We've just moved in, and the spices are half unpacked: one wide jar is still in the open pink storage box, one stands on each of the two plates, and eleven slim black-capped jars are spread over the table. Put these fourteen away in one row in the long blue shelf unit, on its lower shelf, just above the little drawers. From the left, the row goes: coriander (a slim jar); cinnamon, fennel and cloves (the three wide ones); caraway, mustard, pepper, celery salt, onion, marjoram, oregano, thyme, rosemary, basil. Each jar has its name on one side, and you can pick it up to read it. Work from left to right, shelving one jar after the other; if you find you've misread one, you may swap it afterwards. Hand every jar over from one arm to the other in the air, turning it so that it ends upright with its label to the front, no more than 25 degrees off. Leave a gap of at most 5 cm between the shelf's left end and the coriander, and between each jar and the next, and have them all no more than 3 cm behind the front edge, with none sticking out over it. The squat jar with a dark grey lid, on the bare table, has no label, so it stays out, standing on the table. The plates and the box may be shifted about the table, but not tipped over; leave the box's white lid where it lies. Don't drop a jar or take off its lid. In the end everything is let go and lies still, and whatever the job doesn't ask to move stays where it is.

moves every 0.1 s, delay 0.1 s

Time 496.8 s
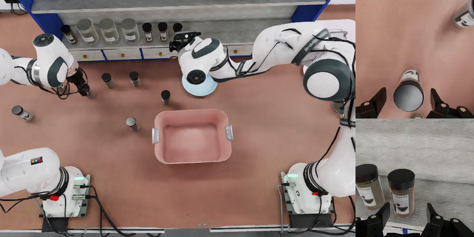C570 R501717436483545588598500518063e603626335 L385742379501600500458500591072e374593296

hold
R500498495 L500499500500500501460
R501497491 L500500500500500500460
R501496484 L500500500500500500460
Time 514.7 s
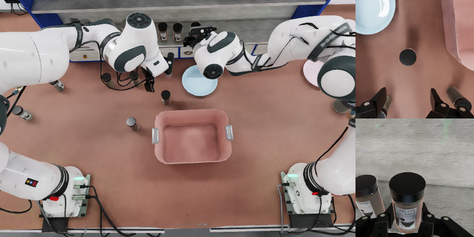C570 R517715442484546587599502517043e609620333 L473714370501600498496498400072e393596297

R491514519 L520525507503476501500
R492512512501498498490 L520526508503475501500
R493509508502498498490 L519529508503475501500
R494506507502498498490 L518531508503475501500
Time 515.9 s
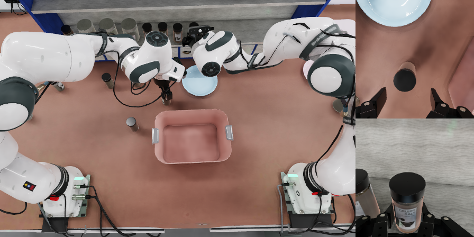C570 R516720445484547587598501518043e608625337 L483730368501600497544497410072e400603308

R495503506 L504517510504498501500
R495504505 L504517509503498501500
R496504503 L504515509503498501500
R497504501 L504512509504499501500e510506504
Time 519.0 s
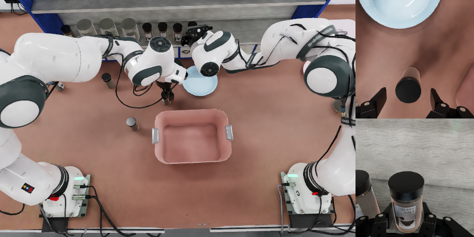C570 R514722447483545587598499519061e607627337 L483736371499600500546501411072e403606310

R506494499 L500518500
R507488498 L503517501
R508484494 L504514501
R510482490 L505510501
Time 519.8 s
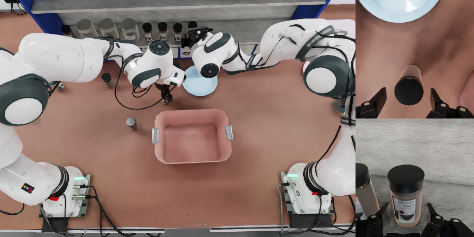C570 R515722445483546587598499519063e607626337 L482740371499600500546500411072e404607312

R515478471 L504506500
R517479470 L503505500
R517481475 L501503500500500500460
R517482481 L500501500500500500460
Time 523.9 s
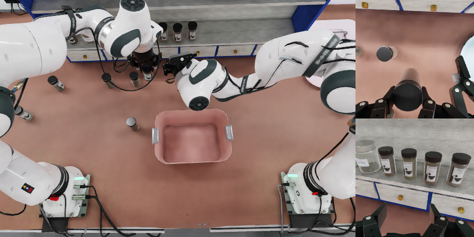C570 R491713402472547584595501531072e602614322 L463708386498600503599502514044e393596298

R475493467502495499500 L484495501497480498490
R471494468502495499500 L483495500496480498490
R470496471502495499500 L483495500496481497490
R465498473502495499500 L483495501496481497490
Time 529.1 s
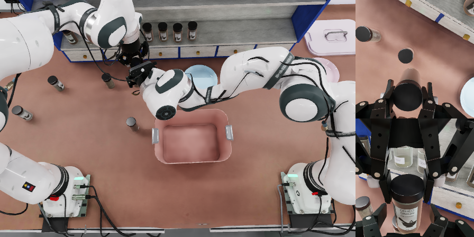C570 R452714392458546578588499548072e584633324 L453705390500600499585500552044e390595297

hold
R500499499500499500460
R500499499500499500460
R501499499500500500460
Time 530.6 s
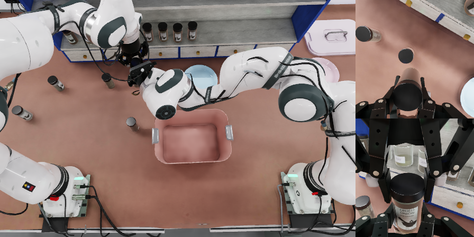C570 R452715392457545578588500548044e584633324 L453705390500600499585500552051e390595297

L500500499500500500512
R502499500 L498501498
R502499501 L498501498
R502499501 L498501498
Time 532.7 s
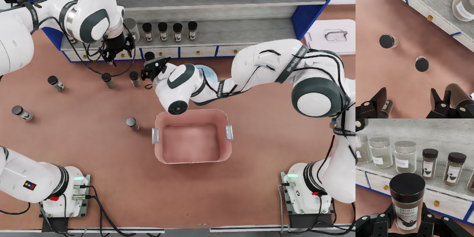C570 R470715401464545582591500541044e592625325 L437699390499600499578502563072e385592290

R543498514499503500490 L467508500501489498500
R542498513499503500490 L467508501501489499500
R541498512499502500490 L467508501501489499500
R541498512499502500490 L468508501501489499500
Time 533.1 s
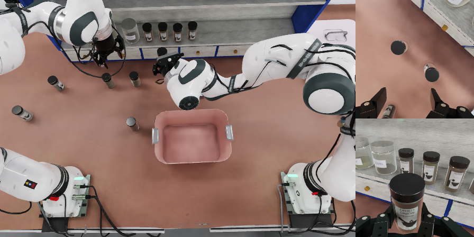C570 R483715407468545584593499536044e598619325 L427702390499600498572502570072e382592288

R540498512499502501490 L469507501502489499500
R540497513499502501490 L468507501502489499500
R540497513499502501490 L467507501502489499500
R539497512499502500490 L468507501502489499500
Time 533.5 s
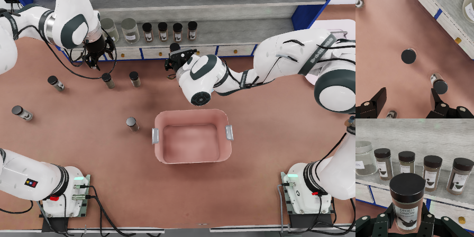C570 R497715413472545585595499531044e603615324 L417705390499600498565502576072e380591287

R539497512499502500490 L467507501502489499500
R538496512499502500490 L467507502502489499500
R537496512499502501490 L468507502502489499500
R537496513499502501490 L468507502502489499500
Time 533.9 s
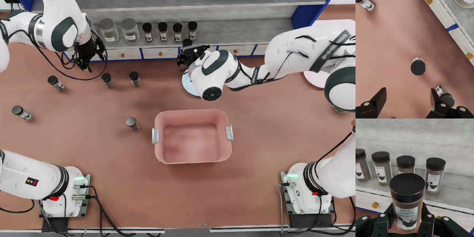C570 R511714418476545586596499527044e608611323 L407708389499600499557501582072e378591285

R537496513499502501490 L467507502501489499500
R536497513499502501490 L468506502501489500500
R535497515499502501490 L466507502502488500500
R534497517499502501490 L465507503502488500500
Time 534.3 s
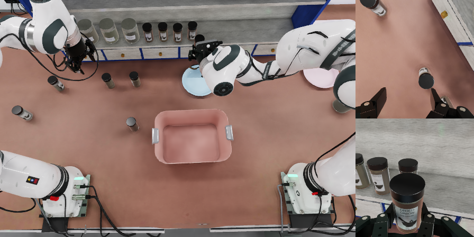C570 R525714424481544587598499522044e613608322 L397710389500600498549502587072e377591285

R528497517499502500490 L468506502502489500500
R520498524 L463507502502489500500
R512500530499500501490 L459508503502488500500
R502500525 L468506503502490500500
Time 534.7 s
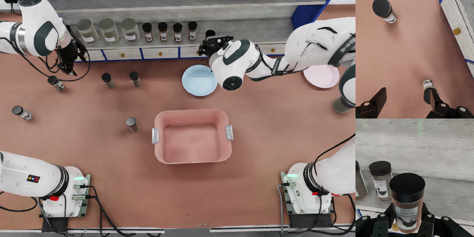C570 R536714431485545588598498518044e616607322 L386713389500600498540501592072e375591285

R491501529 L465507503502489501500
R483504534499498501490 L463508503502488501500
R479507530499497501490 L470506504502490501500
R477511533498497500490 L465508504502490501500
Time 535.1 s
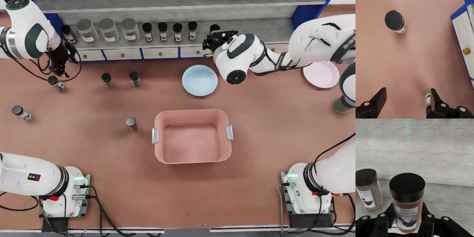C570 R538712437486543589599500516044e617609324 L376716389501600499530501595072e374591285

R477514535498496499490 L461510505501489501500
R478513530498496499490 L469509505501491501500
R479515526498496499490 L465513506501490501500
R481517522498496499490 L462516507501489501500
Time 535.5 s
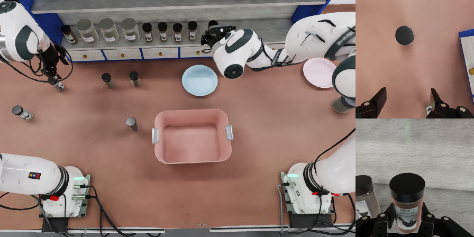C570 R537714443485544589599500516044e616612328 L367717388501600499523500597072e372591285

R482515517498496499490 L470515508501491501500
R483514514498496499490 L467518508500490501500
R483514511498496499490 L466521509500490501500
R484513510498496498490 L464524509500489501500
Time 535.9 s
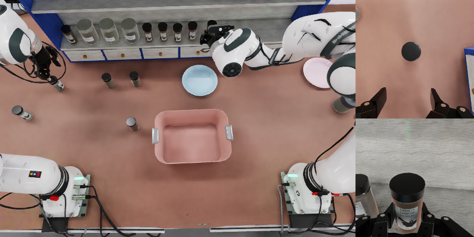C570 R536716445485544589599501516044e615614331 L357721387501600500513500599072e371591288

R484512510499496499490 L465525510500490501500
R484511510499496499490 L472522510500491501500
R484511510499496499490 L479521511501493501500
R485510510499497499490 L484519511501495501500
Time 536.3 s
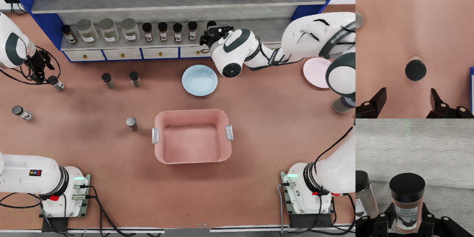C570 R536718445485544588599500517044e615615331 L349726387501600500506500600072e370592291

R485510510499497499490 L487518511501496501500
R485509510499497499490 L488516510500496501500
R485509510499497499490 L490515510500497500500
R485509510499497499490 L491514510
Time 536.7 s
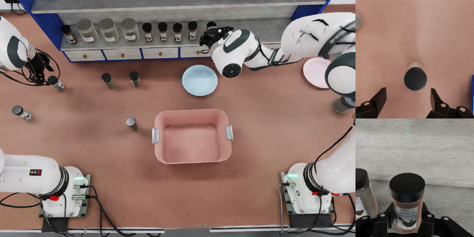C570 R536718445485545588599500517044e615615332 L346731387500600500502500600072e370593295

R485510510499497499490 L492514511
R485510510499497499490 L493514511
R485510510499497499490 L493513511
R485509510499497499490 L493510510
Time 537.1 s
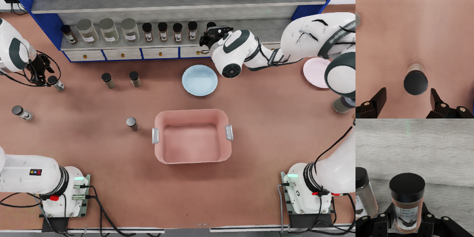C570 R536719445485545588599500517043e615616332 L345733387501600500500500600072e369594297

R485508510500497499490 L494507510
R485506510 L494505510
R487505507 L494504511
R490505504 L494504511
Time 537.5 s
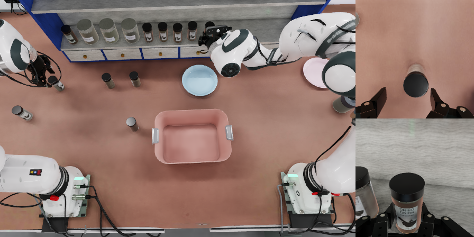C570 R534720447484544588598499518043e614617333 L345734387501600500500500600072e369594298

R500500500500500500490 L500500500500500500500
L500500500
L501499499
L501498499
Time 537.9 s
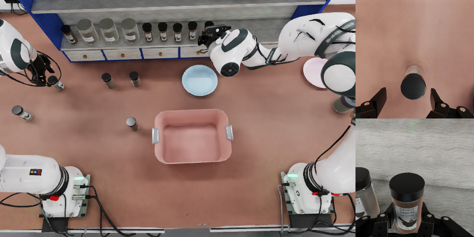C570 R534720447484544588598499519043e614618334 L345735388500600500500500600072e369595299

L501498499
R500500500500500500520 L501505501
R500500500500500500520 L500512502
R501499500500500500520 L499516504
R503498500500500500515 L499519505
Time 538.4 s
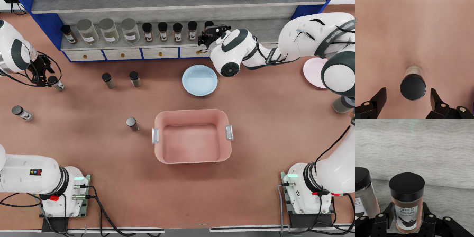C570 R534720447484545588598499519061e614618334 L344737388501600500500500600072e369595301

R505495499 L499516505
R506493496 L499513505
R508490493 L500507504
R509488488 L501503503
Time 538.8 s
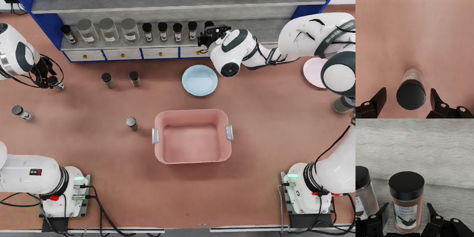C570 R534720447484545588598499519063e614618334 L344741389500600499499501600072e369597304

R510486484 L502500503
R511483480 L502498502
R511482477 L502498502
R512481476 L502499501
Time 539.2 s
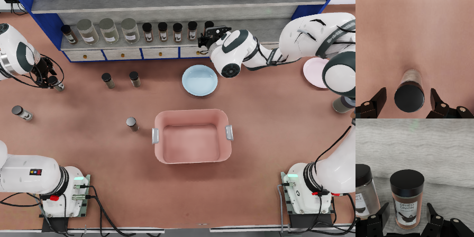C570 R534720445483545588598498520063e615616332 L344742389500600500500500600072e369597305

R513482474 L502499500
R514483473
R514484474501502502500 L500500500500500500460
R514484476501503502500 L500499500500500501460
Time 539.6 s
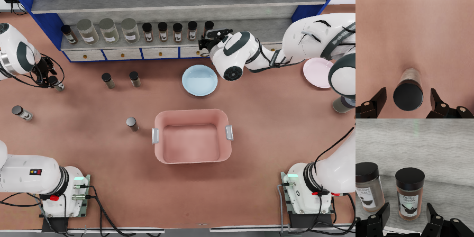C570 R535718439482546587598498521063e616613329 L344742390500600500500500600071e369597305

R513483474501503502500 L500499500500500501460
R512482472501503502500 L500499500500500501460
R508482467502502502500 L500492499500501501460
R504482463502502502500 L500483499500503501460
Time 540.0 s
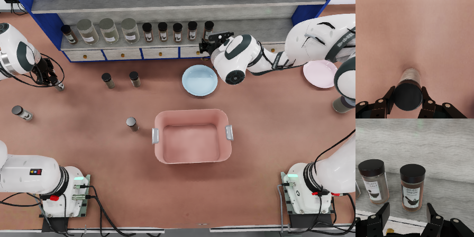C570 R535717434481546587598498522063e616610326 L344741390500600500500500600044e369597305

R498484461502502502509 L501468499500506501460
R493485461501501501509 L502455497500508500490
R495486469501502501509 L502455495499508501490
R495487472501502501500 L507451493499509501490
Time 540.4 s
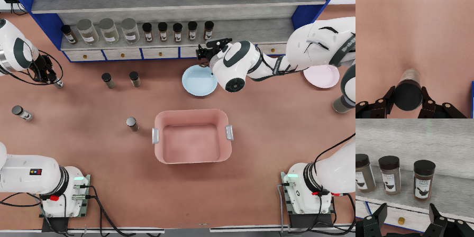C570 R530716424478546586597498526072e616607322 L345734391501600501505499600044e369595301

R494489474501503502500 L512451492499511501490
R493490473501503502500 L516450492499512502490
R491490472501503502500 L525454493499513502490
R490489471501503502500 L532458493499514502490
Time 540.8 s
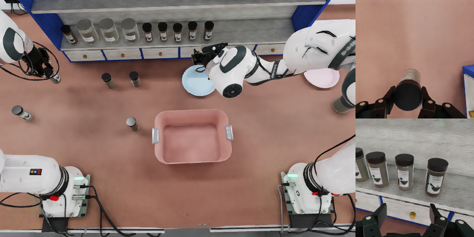C570 R524715418475545586596498529072e614606320 L349721391502600501515499599044e370592292

R491489471500503502500 L536463493499515502490
R491489472500503501500 L540471493499514502490
R492489472500503501500 L542478493499514503490
R492489473 L543483493499514503490
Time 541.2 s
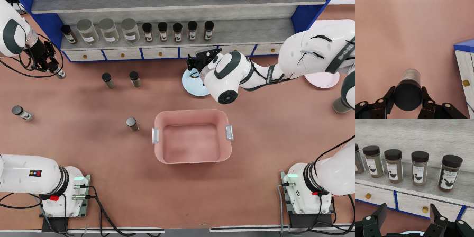C570 R517715411473546585595500531072e612606319 L362713392503600501528499596044e372591286

R492489472501502500500 L544488492499513503490
R492490473 L544491492499513503490
R493490473501502499500 L544492492499512503490
R499490480501503499500 L529493492500509503490
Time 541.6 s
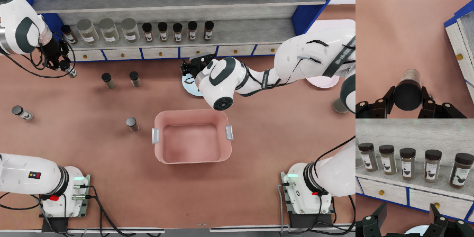C570 R511715404470545584594501533072e611606318 L377711392502600500540499592044e374591284

R499491480 L529492492500508503490
R498491479501502499500 L531492493500508503490
R494492476 L538491493500510503490
R499492481 L529492494500508502490
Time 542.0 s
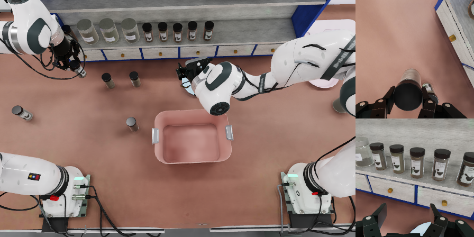C570 R506715399468545583594501535072e609606316 L387711391502600500548499588044e375590284

R498493481500502498500 L532492495500508502490
R496494480 L533492495499508502490
R493494478500502498500 L540492496499509502490
R497494482 L531493496499507502490
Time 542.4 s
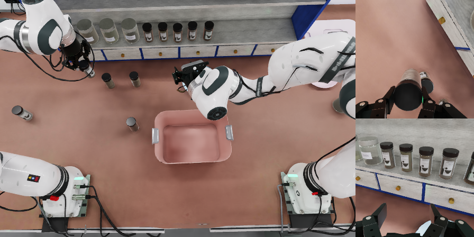C570 R502714394467545583593501537072e608606315 L398709391502600501555498583044e377590284

R496495482501502498500 L533495498499507502490
R495496482 L536496499499507502490
R493497480500502498500 L542497499499508502490
R496497484 L533499500498506502490
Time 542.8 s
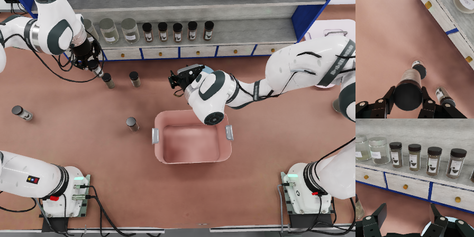C570 R498713389465545582592501539072e607606314 L409708390502600502563498578044e378591285

R496498485 L535499500498507502490
R496499486500502498500 L537499501498507502490
R493499485 L543499501499508502490
R496500488499503498500 L533499501499506502490
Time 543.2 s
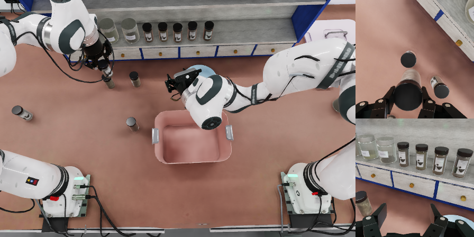C570 R494713385463544582591501541072e605606313 L420707390502600501569498572044e381591287

R496501489499503498500 L535499501499506502490
R495501489499503498500 L536499501498507502490
R493501489499502499500 L542498501499508502490
R495500492499503499500 L533498501499506502490
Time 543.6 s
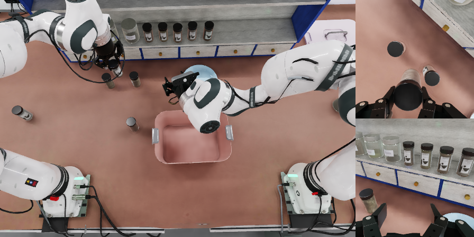C570 R492713381462545581591501542072e605606312 L432707390502600501574498567044e383592290

R495500493499503499500 L535499502499507503490
R495500494500503499500 L536499502499508503490
R494500492500503498500 L541498502499509503490
R495500494499503498500 L531499503499507503490
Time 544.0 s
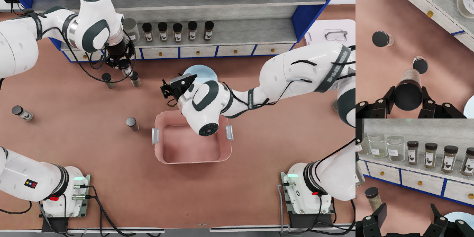C570 R490713379461544581590501543072e604606312 L443706390503600500579497561044e386593293

R497500496499504498500 L532500503500508504490
R500500499499504499500 L534500504500509504490
R502500501499504499500 L540499504500510504490
R503501501499504499500 L530499504500508504490
